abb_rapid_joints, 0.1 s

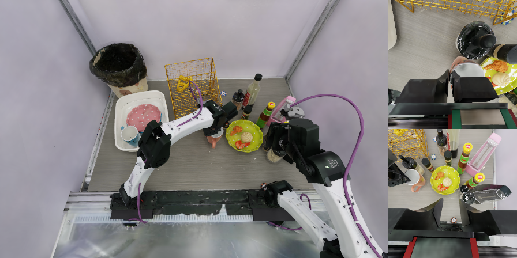R joints 16 37 54 -54 13 10, 199 -280 238, 82 0 -58, 0 -100 0, 43. L joints -55 127 114 -69 -28 -73, 303 -33 92, 45 19 -87, 35 -94 -3, 7. Camera -119 17 849, 51 2 -86, -1 -100 -3
T_ROB_R: MoveAbsJ [15.9,37.2,53.8,-54.2,12.8,10.1], vmax, fine, tool0;
T_ROB_R: g_MoveTo 43.0;
T_ROB_L: MoveAbsJ [-54.8,127.5,113.5,-69.3,-28.2,-72.6], vmax, fine, tool0;
T_ROB_L: g_MoveTo 6.6;

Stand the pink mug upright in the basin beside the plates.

T_ROB_R: g_MoveTo 43.6;
T_ROB_L: MoveAbsJ [-54.1,120.1,115.3,-75.8,-27.3,-66.9], vmax, fine, tool0;
T_ROB_L: g_MoveTo 0.0;
